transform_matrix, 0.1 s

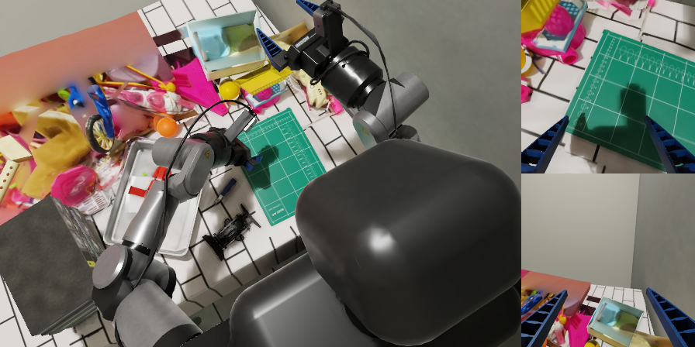R 501 -177 410, 98 20 -9, 20 -98 0, 101. L 423 -40 60, 14 -59 -80, -95 -31 6, 98. Camera 97 95 1004, 24 -13 -96, -49 -87 0
right matrix: 0.085 0.205 0.975 0.501 0.018 -0.979 0.204 -0.177 0.996 0.000 -0.087 0.410; gripper: 0.101
left matrix: 0.286 -0.947 0.143 0.423 -0.747 -0.314 -0.586 -0.040 0.600 0.061 -0.798 0.060; gripper: 0.098

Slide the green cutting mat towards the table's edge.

right matrix: 0.088 0.207 0.974 0.502 0.012 -0.978 0.206 -0.176 0.996 -0.006 -0.088 0.409
left matrix: 0.287 -0.947 0.143 0.439 -0.748 -0.315 -0.585 -0.062 0.599 0.061 -0.799 0.053
